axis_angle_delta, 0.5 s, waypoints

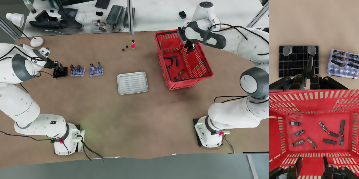R 513 -389 293, -1 -1 -100, 99 13 -2, 48. L 536 652 99, 20 -19 -96, 12 -97 22, 10. Camera -175 15 1166, 41 -1 -91, -5 -100 -1

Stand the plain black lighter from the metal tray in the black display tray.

right position: 0.1 -0.1 -0.4; rotation: 0.68 -0.69 0.24 1.1; gripper: 4.8
left position: 0.1 0.2 -0.3; rotation: 0.99 0.05 0.11 0.4; gripper: 0.0
